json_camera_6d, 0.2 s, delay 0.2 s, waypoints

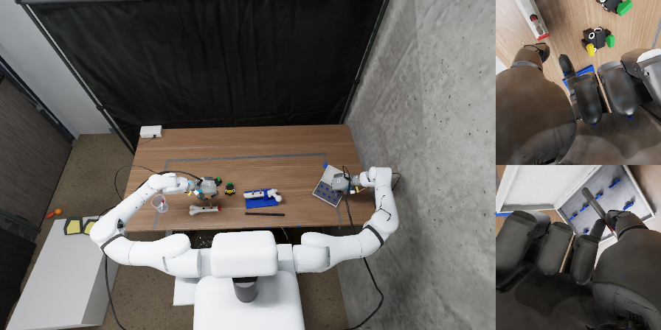R 502 150 1446, 30 32 90, 82 39 -42, 4, tips -55 -157 227, -54 -168 228, -30 -144 134, -9 -147 131, 10 -154 123. L -200 176 1370, -15 42 89, 81 -46 35, 16, tips -58 155 221, -57 179 223, -30 153 127, -9 155 123, 10 161 115. Camera 1392, -1 -54 -84
{"right": {"position": [0.502, 0.150, 1.446], "rotation": [0.485, -0.862, 0.144, 0.820, 0.392, -0.416], "gripper": 0.004, "thumb": [-0.055, -0.157, 0.227], "index": [-0.054, -0.168, 0.228], "middle": [-0.030, -0.144, 0.134], "ring": [-0.009, -0.147, 0.131], "little": [0.010, -0.154, 0.123]}, "left": {"position": [-0.200, 0.176, 1.370], "rotation": [-0.561, -0.780, 0.275, 0.814, -0.461, 0.353], "gripper": 0.016, "thumb": [-0.058, 0.155, 0.221], "index": [-0.057, 0.179, 0.223], "middle": [-0.030, 0.153, 0.127], "ring": [-0.009, 0.155, 0.123], "little": [0.010, 0.161, 0.115]}}

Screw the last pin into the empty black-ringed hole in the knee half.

{"right": {"position": [0.453, 0.145, 1.429], "rotation": [0.398, -0.914, 0.077, 0.864, 0.345, -0.366], "gripper": 0.003, "thumb": [-0.055, -0.157, 0.227], "index": [-0.054, -0.168, 0.228], "middle": [-0.030, -0.144, 0.134], "ring": [-0.009, -0.147, 0.131], "little": [0.010, -0.154, 0.122]}, "left": {"position": [-0.172, 0.148, 1.357], "rotation": [-0.679, -0.675, 0.288, 0.720, -0.538, 0.438], "gripper": 0.018, "thumb": [-0.058, 0.155, 0.221], "index": [-0.057, 0.178, 0.222], "middle": [-0.030, 0.153, 0.127], "ring": [-0.009, 0.155, 0.123], "little": [0.010, 0.161, 0.115]}}
